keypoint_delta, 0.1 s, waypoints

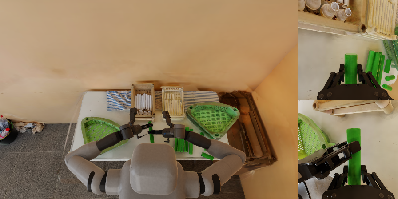R 28 1139 422, -58 77 26, 81 57 12, 27. L 15 1135 471, 51 74 44, 80 -60 8, 26. Camera 1259, 1 86 52, 100 -1 0

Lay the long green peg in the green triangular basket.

R501501500516512502482487497 L501501500483512498514489500
